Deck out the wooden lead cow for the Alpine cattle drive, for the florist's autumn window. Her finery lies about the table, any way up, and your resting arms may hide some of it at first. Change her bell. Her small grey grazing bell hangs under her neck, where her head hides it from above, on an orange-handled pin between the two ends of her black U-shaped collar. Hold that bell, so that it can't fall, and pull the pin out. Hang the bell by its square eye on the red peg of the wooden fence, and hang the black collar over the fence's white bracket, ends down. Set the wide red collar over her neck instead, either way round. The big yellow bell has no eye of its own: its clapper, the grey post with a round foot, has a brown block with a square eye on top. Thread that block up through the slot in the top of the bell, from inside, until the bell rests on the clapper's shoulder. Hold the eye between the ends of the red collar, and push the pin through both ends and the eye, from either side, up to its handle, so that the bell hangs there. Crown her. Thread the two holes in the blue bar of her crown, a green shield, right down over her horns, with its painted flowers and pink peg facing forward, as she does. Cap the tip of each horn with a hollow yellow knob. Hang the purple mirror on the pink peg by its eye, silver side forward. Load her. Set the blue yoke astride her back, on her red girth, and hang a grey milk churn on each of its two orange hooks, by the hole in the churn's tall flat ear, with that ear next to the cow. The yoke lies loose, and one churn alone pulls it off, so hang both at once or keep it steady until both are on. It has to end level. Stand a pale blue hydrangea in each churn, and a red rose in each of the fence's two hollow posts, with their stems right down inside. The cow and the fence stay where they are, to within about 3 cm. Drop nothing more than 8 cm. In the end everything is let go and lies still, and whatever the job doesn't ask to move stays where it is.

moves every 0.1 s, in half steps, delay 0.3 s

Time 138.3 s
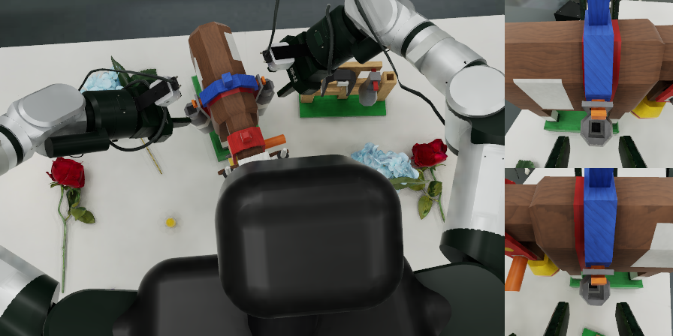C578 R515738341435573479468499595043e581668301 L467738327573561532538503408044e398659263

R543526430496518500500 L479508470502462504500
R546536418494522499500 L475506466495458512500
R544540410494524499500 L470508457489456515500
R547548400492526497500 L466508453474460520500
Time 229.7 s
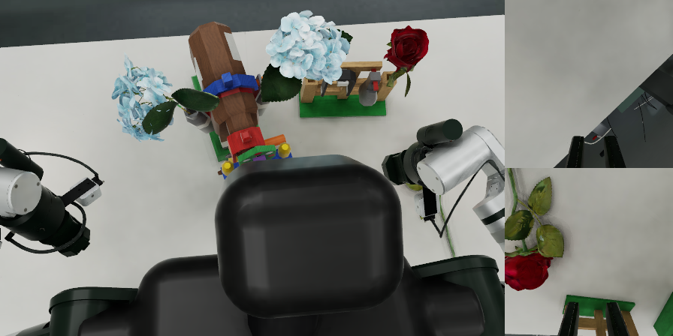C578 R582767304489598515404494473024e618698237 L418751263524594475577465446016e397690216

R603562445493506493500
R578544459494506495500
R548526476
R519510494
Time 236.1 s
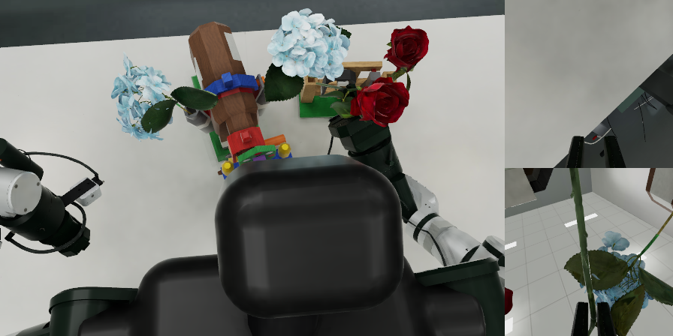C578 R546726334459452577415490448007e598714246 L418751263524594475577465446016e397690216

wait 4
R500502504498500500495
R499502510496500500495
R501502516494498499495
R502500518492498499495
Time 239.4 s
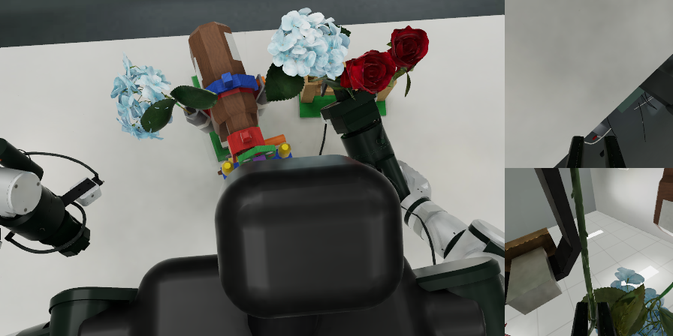C578 R543736347458467584416480450007e593715253 L418751263524594475577465446016e397690216

R491510513488516497495
R491512511488520497495
R491514509488522497495
R495510506492514499495
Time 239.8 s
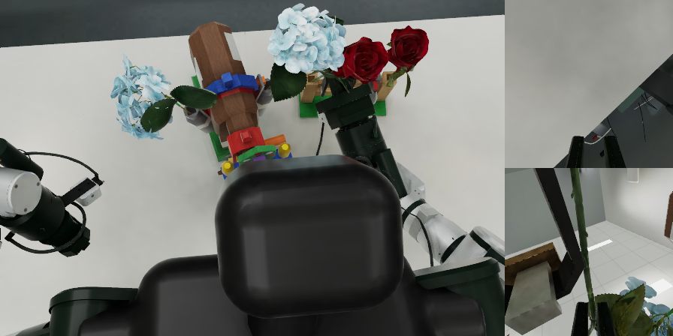C578 R541738350465477591411479460007e591716249 L418751263524594475577465446016e397690216

R500506504496508502495
R504504502
hold
R504502500
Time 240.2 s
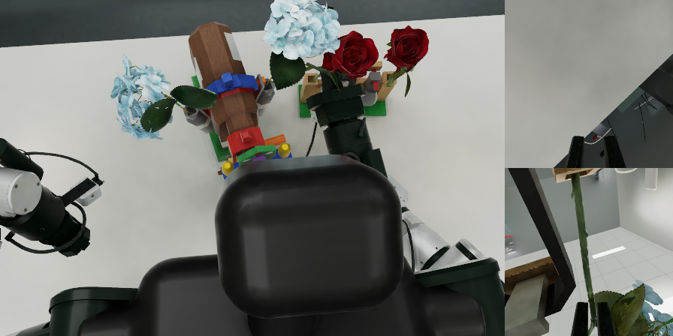C578 R540740352474483595407478471007e586719246 L418751263524594475577465446016e397690216

hold
hold
hold
hold
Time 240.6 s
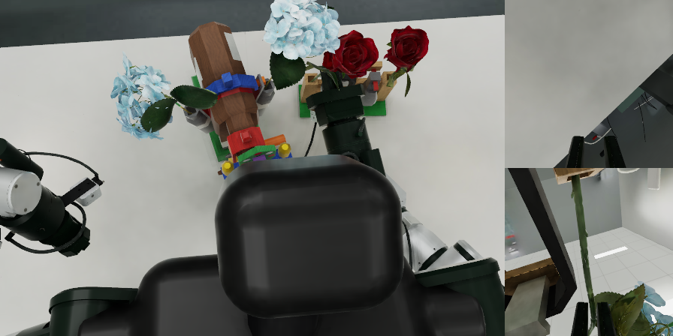C578 R540740352475483595407478472007e585719245 L418751263524594475577465446016e397690216

R498504502498504500495
R498508504496510500495
R495514506492514499495
R493516505490516499495
R493516505492518499495
R493516505492518499495
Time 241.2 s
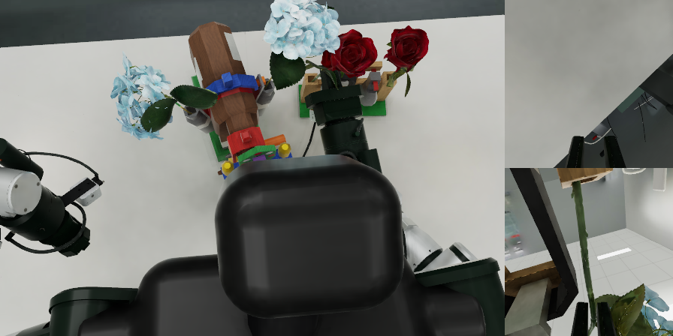C578 R540741353480485597405478477007e582720244 L418751263524594475577465446016e397690216

R493518505494514497495
R493516505496512498495e481500514
R496512504496510498495e494498518
R494506501
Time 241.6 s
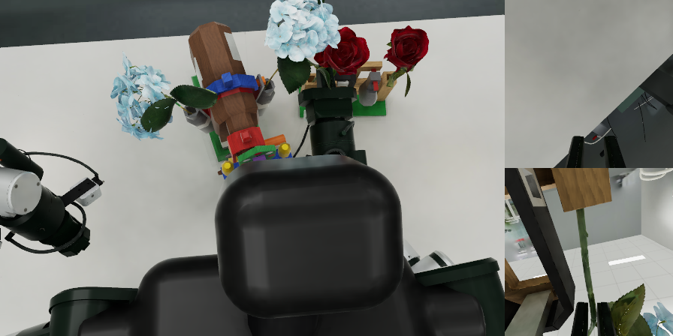C578 R538744354491491599403479489007e574722242 L418751263524594475577465446016e397690216

hold
hold
hold
hold
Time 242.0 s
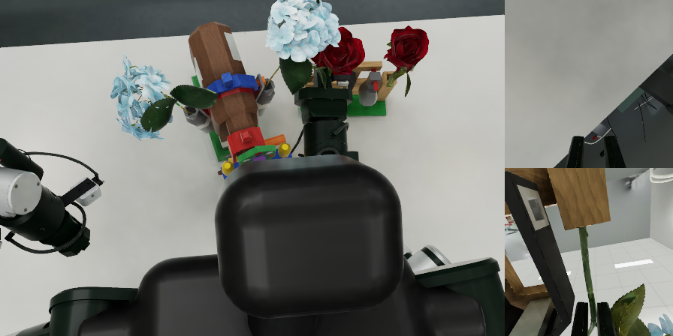C578 R538747354497494600402480495006e571722244 L418751263524594475577465446016e397690216

R496502504498502498495
R493506505497504494495
R491512507495506493495
R489516507493506491495e490498517
R489516507495506493495e496496522
R489514507497502494495
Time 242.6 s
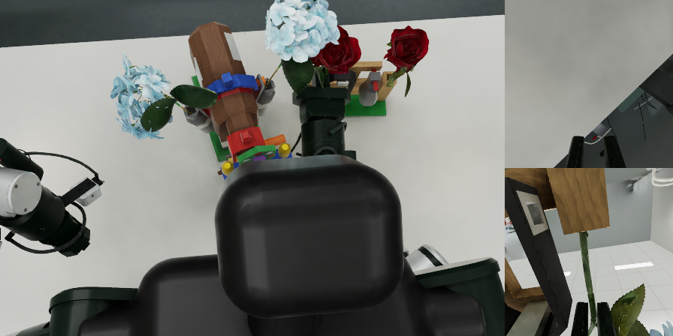C578 R537748355498495600401483497006e570722245 L418751263524594475577465446016e397690216

R494512503496502496495
R494508501
R498504502e507498511
Re509498511
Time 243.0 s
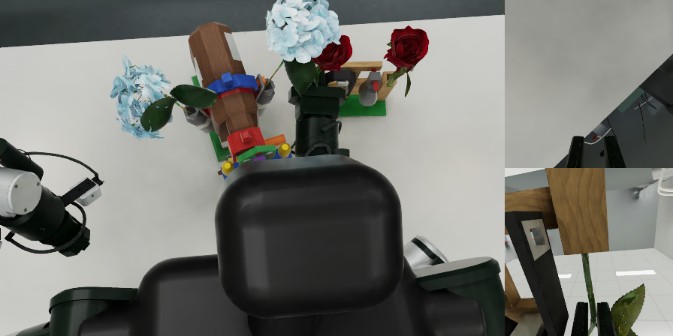C578 R535751356502499600401488501006e568722248 L418751263524594475577465446016e397690216

hold
hold
hold
hold
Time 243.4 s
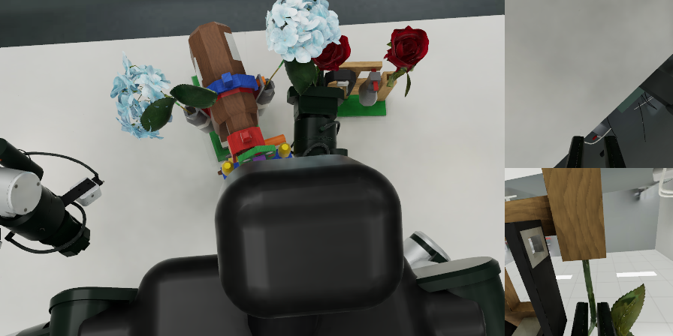C578 R535752356502500600401488502006e568722249 L418751263524594475577465446016e397690216

hold
R500500500500500500514
R500500502500500500509
R500500502500500500506
hold
R501500492
R501500484500496500500
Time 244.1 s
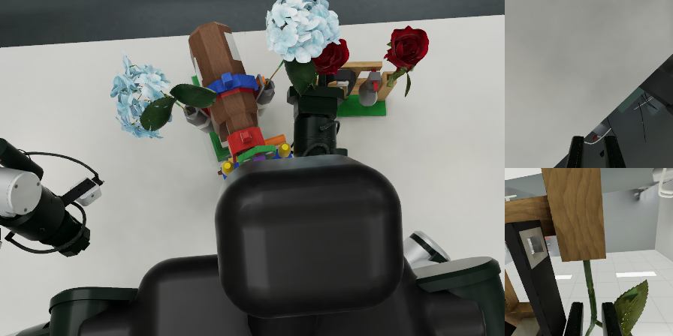C578 R535752356502500600401488502016e568722249 L418751263524594475577465446016e397690216

R501500466500492500500e541498486
R502500454500490500500e552498481
R506502454496480476500
R516502461494472453500
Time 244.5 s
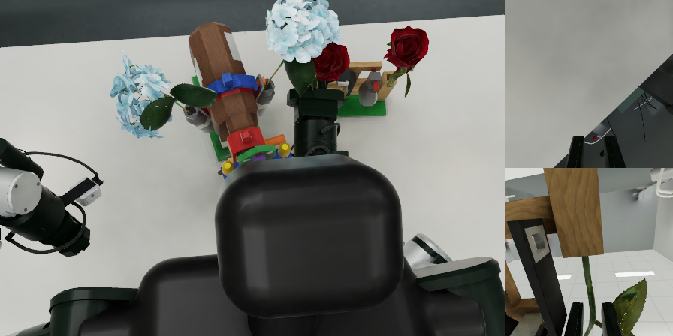C578 R535751354501500600401488500015e571722247 L418751263524594475577465446016e397690216

R525502466495468441500
R523500468496464435500
R527500468498462436500
R529498471500462436500
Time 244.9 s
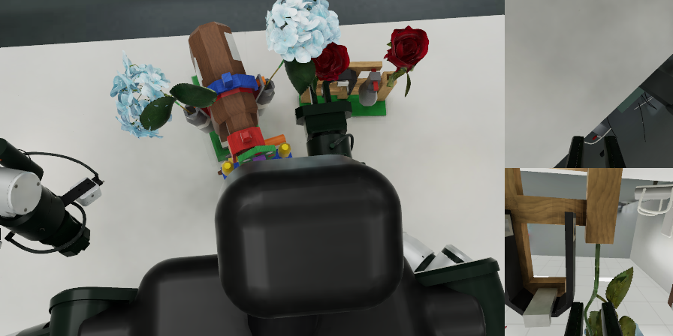C578 R537752346485504599402510485015e585720242 L418751263524594475577465446016e397690216

R529500471502460436500
R527496470504458438500
R529498469506456438500e570442504
R529498469507456440500e570428523
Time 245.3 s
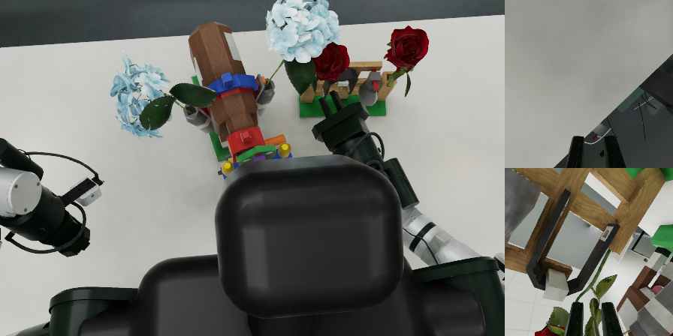C578 R541752339463518591426553459015e602712239 L418751263524594475577465446016e397690216

R531498467507454442500
R527500466507450442500
R529500465507446442500
R531500465509446445500
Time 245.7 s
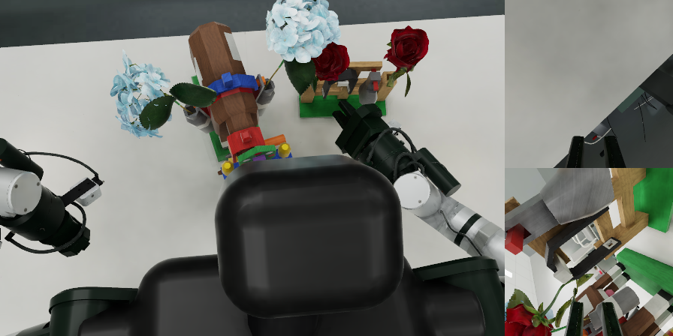C578 R547752333448535578472579446015e617698243 L418751263524594475577465446016e397690216

R534498463509444449500e525414538
R532500461507442450500
R536500461506440452500
R538498461506438454500
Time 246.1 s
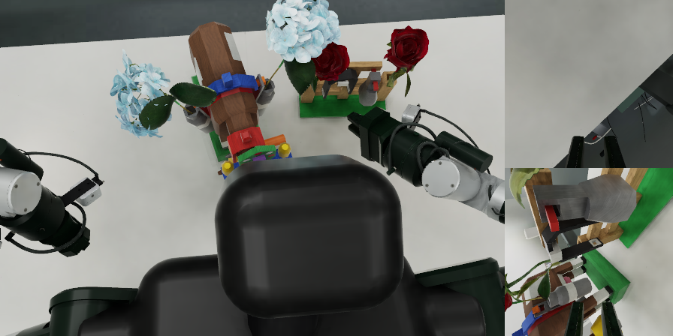C578 R553753325439554558526583451015e627679254 L418751263524594475577465446016e397690216

R540496459506438458500
R542496460506436460500e503458514
R544496458501434464500
R546496454499432466500
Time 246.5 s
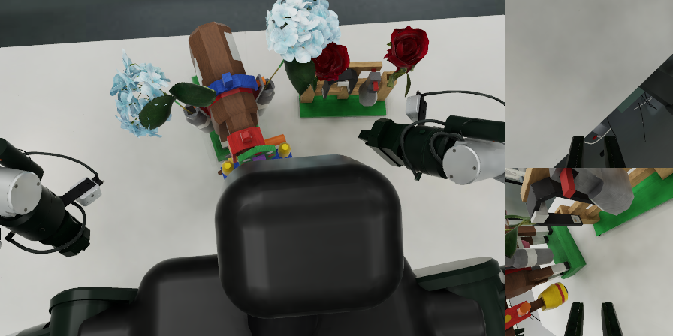C578 R560753316441573533570567476015e629667257 L418751263524594475577465446016e397690216

R551496448497432468500
R555496445495432469500
R564498434488430475500
R571496426486430477500
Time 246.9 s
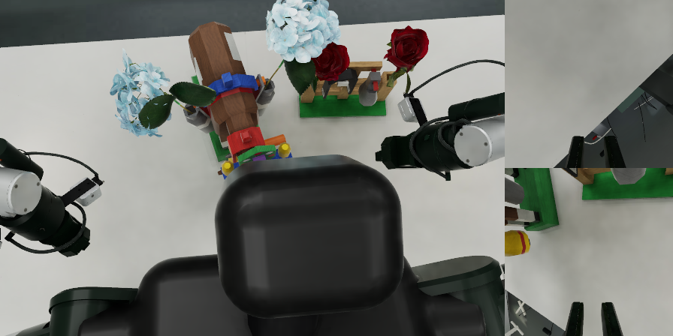C578 R569753305452587506587547517015e629660260 L418751263524594475577465446016e397690216

R580496419488444483500
R582496411487454487500
R565498430489476491500
R538498459496492496500
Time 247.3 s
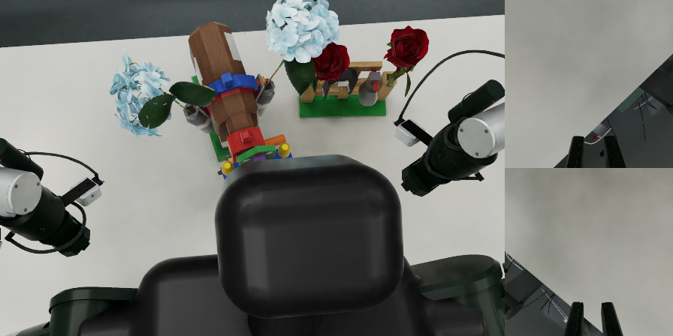C578 R583753291472594480575535557015e629656261 L418751263524594475577465446016e397690216

R516498483
R505500492
hold
hold
